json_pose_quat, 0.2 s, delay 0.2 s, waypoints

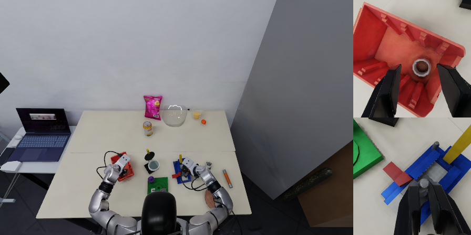R 346 -108 77, 38 59 -71, 83 -56 -1, 11. L 360 258 82, 48 -13 -87, -58 -79 -20, 43. Camera -107 -39 1089, 65 -2 -76, -2 -100 2
{"right": {"position": [0.346, -0.108, 0.077], "rotation": [0.184, -0.818, -0.433, -0.332], "gripper": 0.011}, "left": {"position": [0.360, 0.258, 0.082], "rotation": [0.020, -0.911, 0.323, -0.257], "gripper": 0.043}}

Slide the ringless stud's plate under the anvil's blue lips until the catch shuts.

{"right": {"position": [0.358, -0.106, 0.077], "rotation": [0.186, -0.817, -0.435, -0.330], "gripper": 0.000}, "left": {"position": [0.360, 0.258, 0.083], "rotation": [0.018, -0.912, 0.322, -0.255], "gripper": 0.042}}
